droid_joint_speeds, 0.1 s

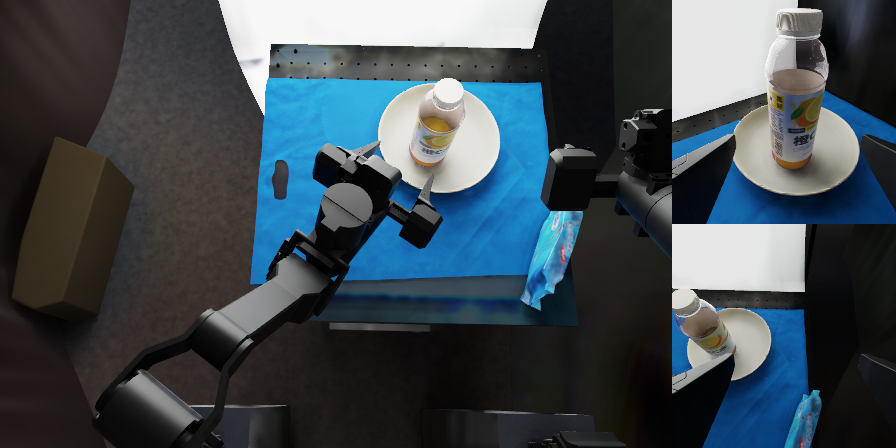R joints 0 70 74 -44 0 -1, 354 -247 282, 76 1 -65, 2 -100 1, 86. L joints -35 102 45 41 -1 0, 401 -30 134, 79 -54 -27, -57 -82 0, 86. Camera 80 58 844, 31 0 -95, 2 -100 0

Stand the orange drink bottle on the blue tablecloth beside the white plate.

[0.00, 0.00, 0.00, 0.00, 0.00, 0.00, 0.00, 0.00, 0.07, 0.05, 0.02, 0.00, 0.00, 0.00]
